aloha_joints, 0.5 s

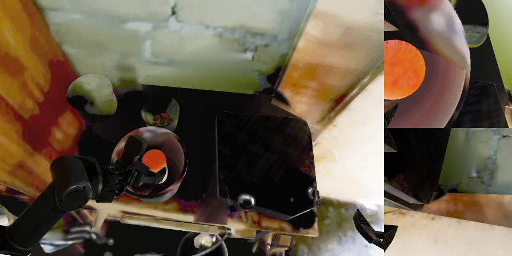R joints 9 -13 -57 -139 -2 55 76, 366 -452 242, 90 33 -29, 35 -94 2, 94. L joints -42 55 -32 -119 94 67 33, 494 166 138, 57 -35 -74, -53 -85 0, 94. Camera 155 21 995, 48 2 -88, 5 -100 0
[-0.725, 0.963, -0.564, -2.079, 1.641, 1.161, 0.571, 1.00, 0.161, -0.232, -0.995, -2.420, -0.043, 0.960, 1.332, 1.00]

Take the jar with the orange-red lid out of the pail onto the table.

[-0.721, 0.939, -0.591, -2.054, 1.578, 1.152, 0.528, 0.58, 0.161, -0.232, -0.995, -2.420, -0.043, 0.960, 1.332, 1.00]
